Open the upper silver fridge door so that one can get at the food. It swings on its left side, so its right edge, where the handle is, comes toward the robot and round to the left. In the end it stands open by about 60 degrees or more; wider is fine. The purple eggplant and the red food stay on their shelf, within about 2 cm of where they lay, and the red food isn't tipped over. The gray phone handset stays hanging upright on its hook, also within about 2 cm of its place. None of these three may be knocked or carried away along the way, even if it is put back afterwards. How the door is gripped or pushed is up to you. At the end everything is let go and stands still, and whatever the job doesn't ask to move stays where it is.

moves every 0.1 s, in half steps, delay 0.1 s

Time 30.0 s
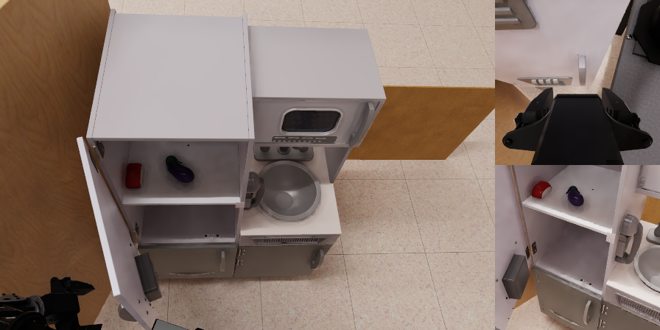C559 R446668279545587522463496593056

R500498493
R500498493
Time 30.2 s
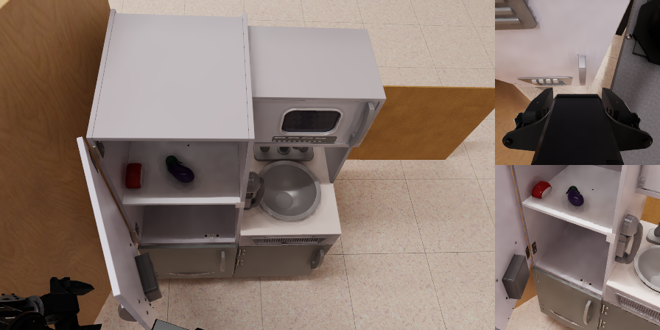C559 R446667279545587522463496593056

R500498493
R500498493
R498500496
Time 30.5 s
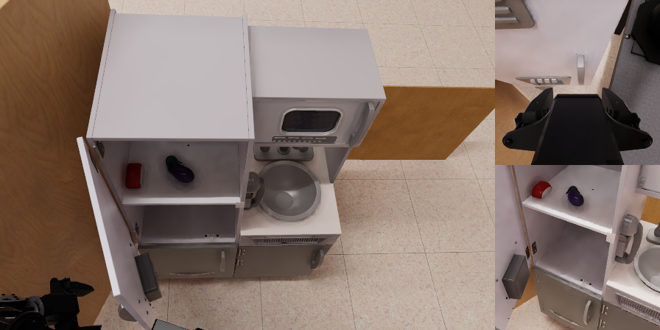C559 R446668279545587520463497593056

R498500499
hold
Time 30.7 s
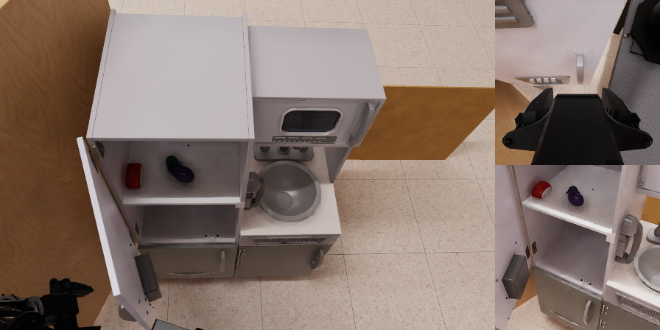C559 R445667278545587520464498593056

hold
hold
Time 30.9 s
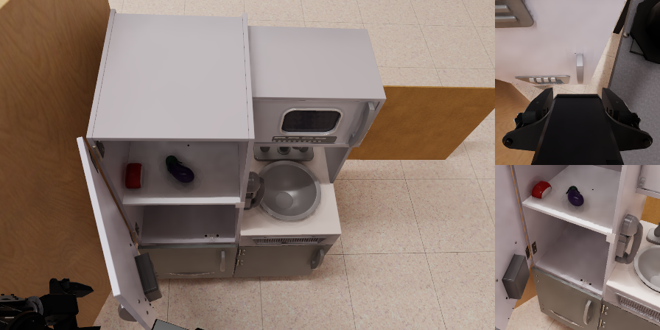C559 R445667278545587520464498593056

hold
hold
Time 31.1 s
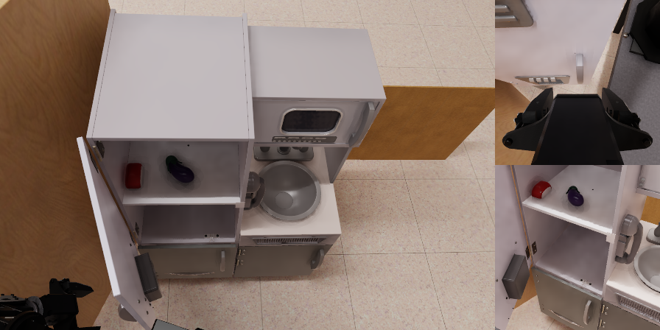C559 R445667278545587520464498593056

hold
hold
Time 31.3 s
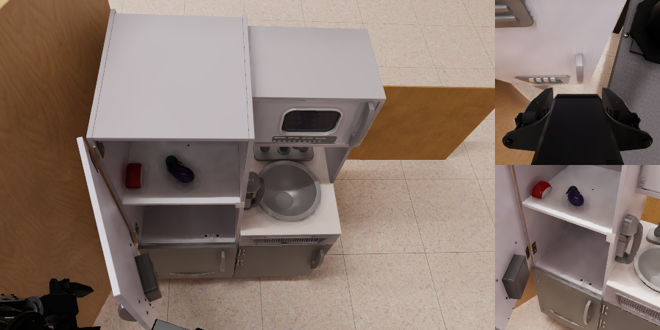C559 R445667278545587519464498593056

hold
hold
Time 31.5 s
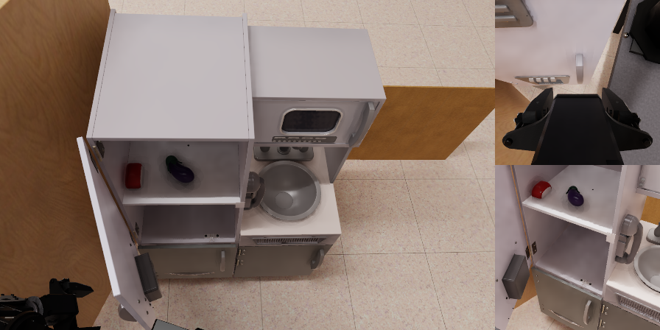C559 R445667278545587519464498593056

hold
hold
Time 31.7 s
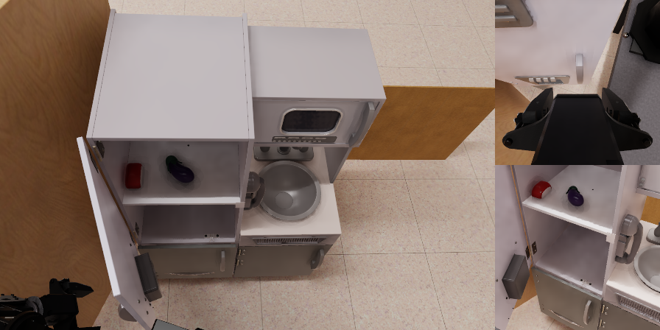C559 R445667278545587519464498593056

hold
hold
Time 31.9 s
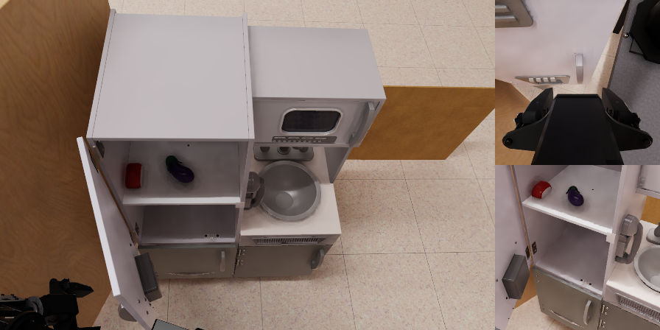C559 R445667278545587519464498593056

done
